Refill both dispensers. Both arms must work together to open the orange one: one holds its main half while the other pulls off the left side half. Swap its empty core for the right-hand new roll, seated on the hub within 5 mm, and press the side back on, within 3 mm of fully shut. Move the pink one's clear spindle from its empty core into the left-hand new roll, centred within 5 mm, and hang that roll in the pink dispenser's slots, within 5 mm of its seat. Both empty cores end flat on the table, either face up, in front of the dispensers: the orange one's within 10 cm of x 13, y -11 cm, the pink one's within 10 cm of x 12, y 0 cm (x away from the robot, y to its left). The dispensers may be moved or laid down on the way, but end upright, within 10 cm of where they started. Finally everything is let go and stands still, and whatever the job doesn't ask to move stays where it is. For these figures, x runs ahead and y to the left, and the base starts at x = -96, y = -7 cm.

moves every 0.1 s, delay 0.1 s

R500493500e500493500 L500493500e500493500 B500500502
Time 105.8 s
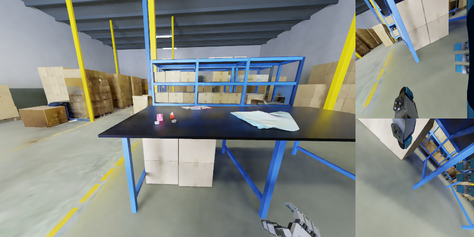C515 R624673364491573568401500487142e619642262 L390699342472538588596507527145e375648255 E500515

R500486500e500486500 L500486500e500486500
R500482500e500482500 L500482500e500482500
R500482500e500482500 L500482500e500482500
R500482500e500482500 L500482500e500482500
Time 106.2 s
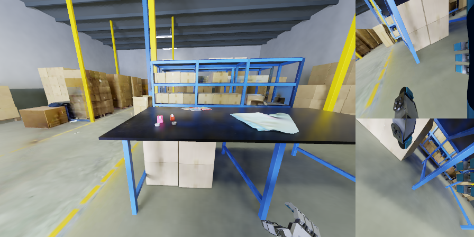C516 R627670358491573568401500487142e622640256 L392696336472538588596507528144e378646249 E500515

R500482500e500482500 L500482500e500482500
R500482500e500483500 L500482500e500482500
R500482500e500483500 L500482500e500483500
R500483500e500482500 L500483500e500482500
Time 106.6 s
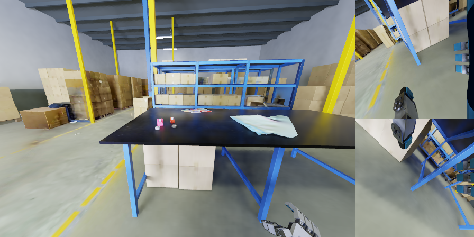C515 R628668358492573568401500488142e622638256 L393694338472538588596507527144e378644251 E500515

R500483500e500482500 L500483500e500482500
R500482500e500482500 L500482500e500482500
R500482500e500482500 L500482500e500482500
R500482500e500482500 L500482500e500482500
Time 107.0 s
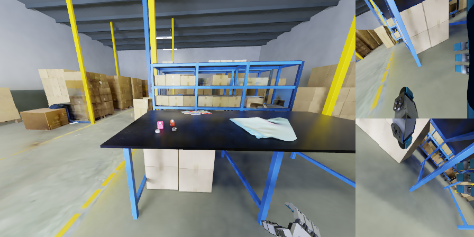C515 R627669358491573568401500487142e621638256 L392695336472538588596507528144e378644249 E500515

R500482500e500483500 L500482500e500482500
R500482500e500483500 L500482500e500483500
R500482500e500482500 L500482500e500482500
R500482500e500482500 L500482500e500482500
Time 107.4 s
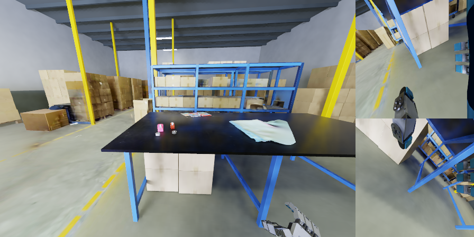C515 R626670361491573568401500488142e620640259 L391696340472538588596507527144e377646253 E500515

R500482500e500482500 L500482500e500482500
R500482500e500482500 L500483500e500482500
R500482500e500482500 L500483500e500482500
R500482500e500483500 L500482500e500483500
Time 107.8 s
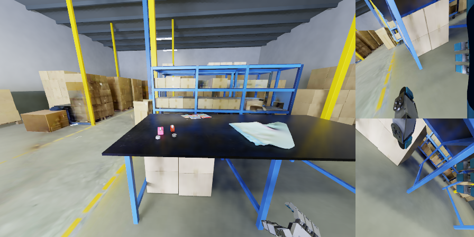C515 R630674358491573568401500488142e623644256 L394700338472538588596507527144e380650250 E500515

R500482500e500483500 L500482500e500483500
R500483500e499482500 L500482500e500482500
R500483500e499482501 L500482500e500482500
R500482500e500482500 L500482500e500482500
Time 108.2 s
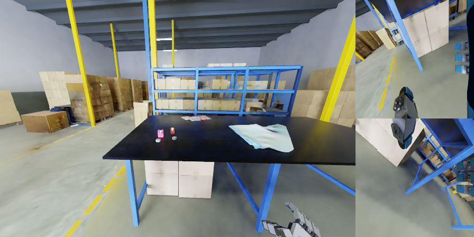C515 R629671359492573568401500488142e622641257 L394697339472538588596507527144e379647252 E500515

R500482500e500482500 L500482500e500483500
R500482500e500482500 L500482500e500483500
R500482500e500482500 L500483500e500482500
R500482500e500482500 L500483500e500482500
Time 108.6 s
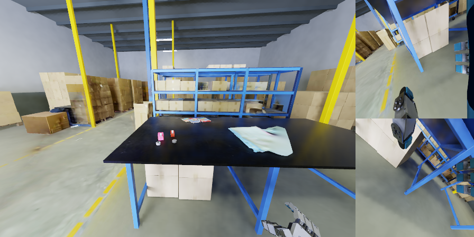C515 R627668361491573568401500487142e622638259 L393695338471538588596507528144e379644251 E500515

R500482500e500482500 L500482500e500483500
R500482500e500483500 L500482500e500483500
R500482500e500482500 L500482500e500482500
R500483500e499482501 L500482500e500482500
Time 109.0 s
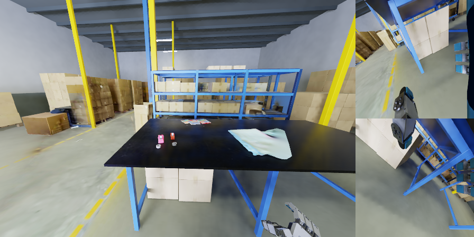C515 R627671361491573568401500488142e621641259 L393697339472538588596507527144e378647252 E500515

R500482500e500482500 L500482500e500482500
R500482500e500483500 L500482500e500483500
R500482500e500483500 L500482500e500483500
R500482500e500482500 L500483500e500482500
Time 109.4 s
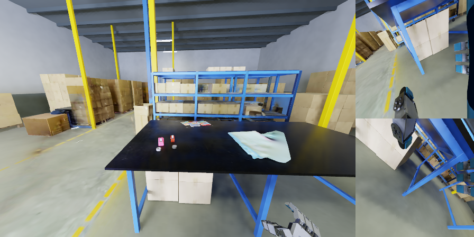C515 R626671358492573568401500488142e620641257 L391697338472538588596507527144e377647251 E500515

R500482500e499482501 L500483500e500482500
R500482500e500482500 L500482500e500482501
R500483500e500482500 L500482500e500482501
R500483500e500482500 L500482500e500482500
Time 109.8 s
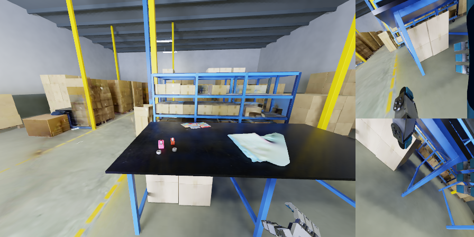C517 R627673359490573568401500486142e622642258 L392699336471538588596507528144e379648248 E500515

R500482501e500482500 L500482500e500482500
R500482501e500483500 L500482500e500482501
R500482500e500483500 L500482500e500482501
R500482500e500482500 L500482501e500482500
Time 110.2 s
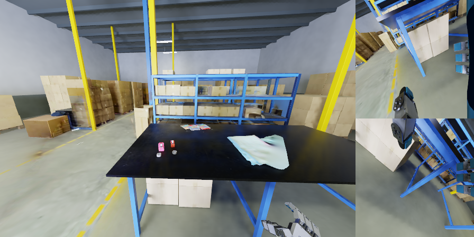C515 R628671360491573568401500487142e623641258 L394697338472538588596507528144e380647250 E500515

R500482500e500482500 L500482500e499482500
R500482500e500482500 L500482500e500482500
R500482500e500482500 L500483500e500482500
R500482500e500483500 L500482500e500482500
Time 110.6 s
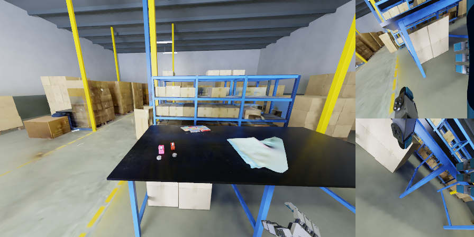C515 R627668359491573568401500488142e620638257 L392695338472538588596507527144e377644250 E500515

R500482500e500483500 L500482500e500483500
R500483500e500482500 L499483500e500482500
R500483500e500482500 L500482500e500482500
R499482500e500482500 L500482500e500482500
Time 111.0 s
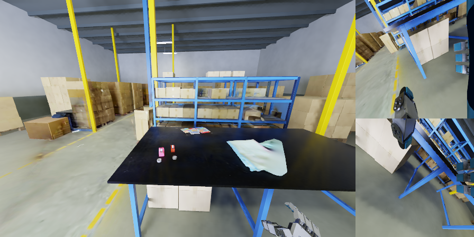C515 R628675361491573568401500487142e622645259 L393701338471538588596507528144e379651251 E500515

R500482500e500482500 L500483500e500482500
R500482500e500482500 L500482500e500482500
R500482500e500482500 L500482500e500482500
R500482500e500483500 L500482500e500482500
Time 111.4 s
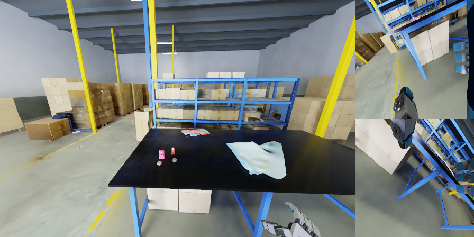C515 R625675357492573568401500488142e618646255 L389701337472538588596507527144e375652250 E500515

R500488500e500489500 L500488500e500489500
R500495500e500495500 L500495500e500495500
Re500499500 Le500499500
Re499499500 Le500499500
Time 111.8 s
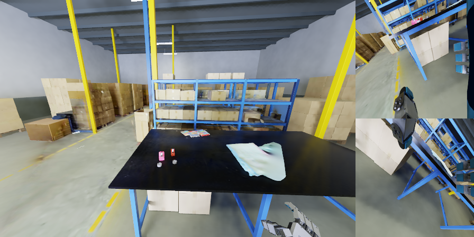C515 R627669360492573568401500488142e620640258 L392696340472538588596507527144e377646253 E500515

Re499499500 Le500499500
Re499498500 Le500499500
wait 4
L501500501500501501500e500499501
L504501504501503503500e500499503
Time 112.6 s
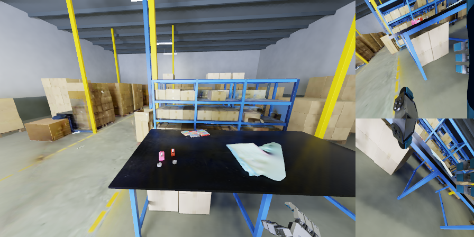C515 R627669360492573568401500488142e620640258 L392696340472538588596508527144e377646253 E500515

L508501509502505506500e500498506
L512500512503508509500e500497509
L514499516505511511500e500497512
L516499520507514514500e499496515
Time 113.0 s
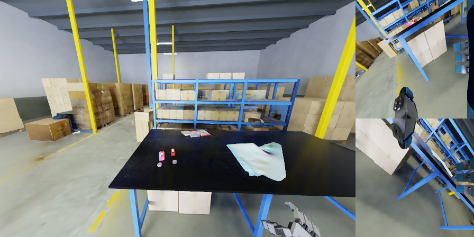C515 R627669360492573568401500488142e620640258 L396696344478531592597517518144e377645256 E500515

L518496523508516517500e499494516
L518493525510518520500e498493518
L519489529513520522500e498492519
L520485532515521524500e497491520
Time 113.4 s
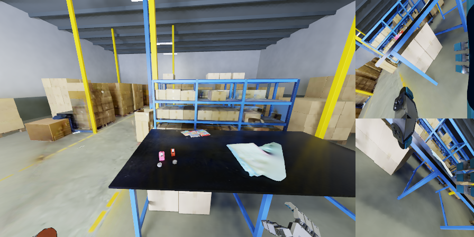C515 R627669360492573568401500488142e620640258 L403695354497513599590543498144e376642263 E500515

L520479534518523526500e496490521
L521472535520524527500e496489521
L523465536522525528500e495487522
L526460536524527529500e493486523
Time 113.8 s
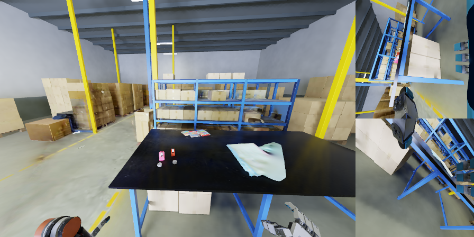C515 R627669360492573568401500488142e620640258 L414683371538487592557581488144e375637273 E500515

L529455533525527530500e493484523
L532449529527527531500e492483522
L536447523528528531500e491482521
L540446516528528531500e490481521
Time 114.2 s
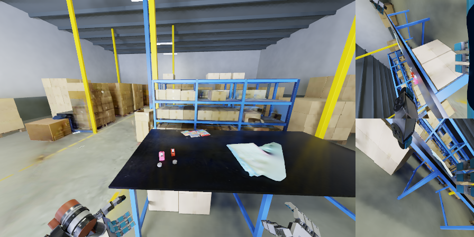C515 R627669360492573568401500488142e620640258 L428662384579482558512598513144e371630283 E500515

L542447508528527530500e490480520
L543450500528526529500e490480518
L542455492528525529500e490480517
L540461485527524528500e490479516
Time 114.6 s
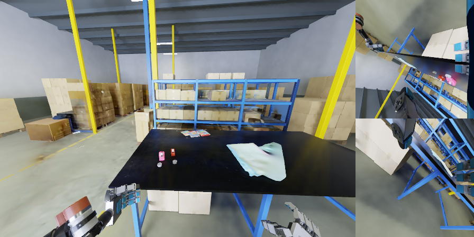C515 R627669360492573568401500488142e620640258 L445642384597503522486585550144e368623290 E500515

L538468480525522527500e490479515
L534475477523520525500e491480513
L530480476522519523500e491481512
L525487475520517520500e492482510
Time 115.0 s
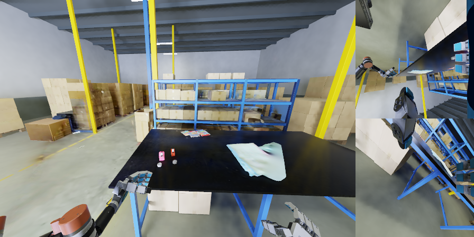C515 R627669360492573568401500488142e620640258 L462629373590543496482547587144e363614297 E500515

L520491476517515517500e493484508
L515494479514512515500e494487506
L511497483511509512500e495489505
L507498488508507509500e497492504
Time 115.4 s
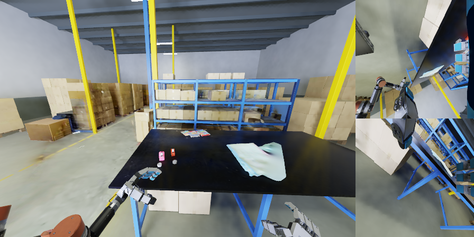C515 R627669360492573568401500488142e620640258 L469626364577563492492523597144e361609300 E500515

L504499494505504505500e498495502
L501499498e500498501
hold
hold
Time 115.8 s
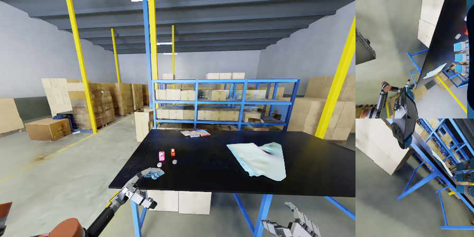C515 R627669360492573568401500488142e620640258 L470626362574567492494518598144e360607300 E500515

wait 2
R480495498498494497500 L500500500500500500495
R460491496495489494500 L500500500500500500495
R452489496495486494493
R448488496495485494493
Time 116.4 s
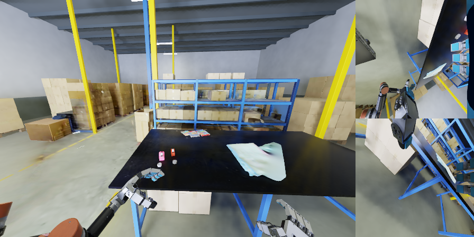C515 R612666359488577562404506474135e622640257 L470626362574567492494518598136e360607301 E500515

R444487495494484492500 L500499500500500500493e502492506
R439485494494483492500 L500499500500500500493e502490507
R438484494494483492492
R438485495493482492492
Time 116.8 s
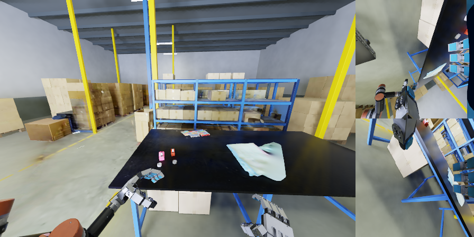C515 R589661357484585551413513452131e624639257 L470626362574567492494518598127e360605302 E500515

R438485495493482493500 L500500500500500500494
R438484495494483493500 L500500500500500500494
R438484495494482492492 Le502490507
R438484495493482492493 L500499500e503489507
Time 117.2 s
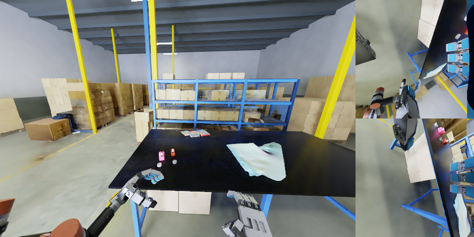C515 R561655356484592536431516429122e622638262 L470626362574567492494518598120e360605302 E500515

R438483495493483492495 L500499500501500500494
R437482495494483493500 L499500500501499500494
R437483495494482493494
R437483495494482492500 Le502491506
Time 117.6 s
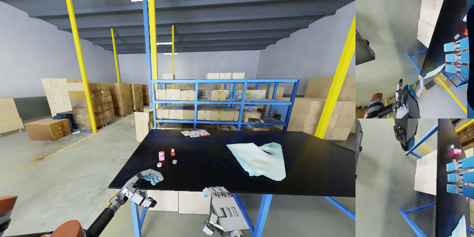C515 R530649354489598519459513410109e613634272 L470626362574567493494517598113e361603303 E500515

R441483495494484493500 L500499500500500500493e502491506
R445484496494485494500 L500499500500500500493
R450486496495486494493
R454486496496487495493
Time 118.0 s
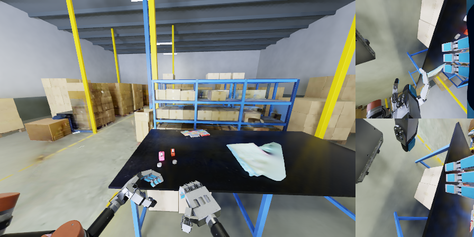C515 R509644352496600509480508402106e602629281 L470626362574567493494518598104e361602304 E500515

R474491498498493498500e486483516
R494495500e497492508
hold
hold
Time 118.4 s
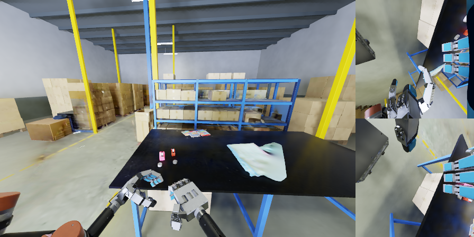C515 R500641352499600506489506401100e597623286 L470626362574567493494518598104e361601305 E500515

B505501500
B510501499
B515502499
B519503499
B520503498
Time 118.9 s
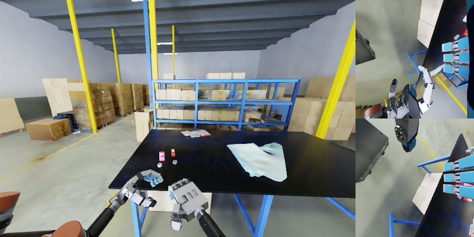C515 R500642347499600506489506401100e598625282 L471628358574567493494518598104e362603300 E500515

B521504498
B521504498
B521504498
B521504499
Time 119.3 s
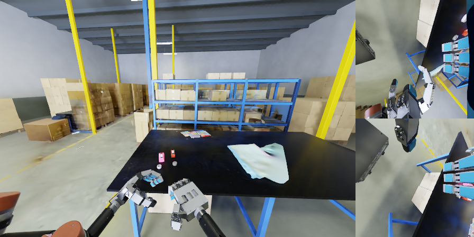C515 R499641356499600506489506401100e597623291 L469626367574567493493518598104e361601309 E500515

B521503499
B521503498
B521503498
B521504498
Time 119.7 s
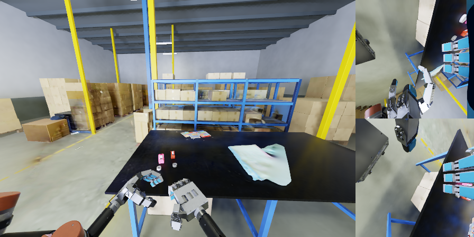C515 R503643349499600506490506401100e601626284 L473629360574567493493518598104e365604301 E500515

B521504499
B521504499
B521504498
B521504498
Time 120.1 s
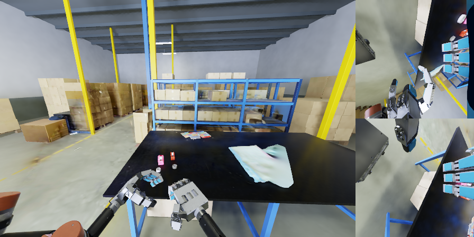C515 R499642354499600506489506401100e597624289 L469627365574567493493518598104e361602307 E500515

B520504498
B520504498
B520504499
B521504499
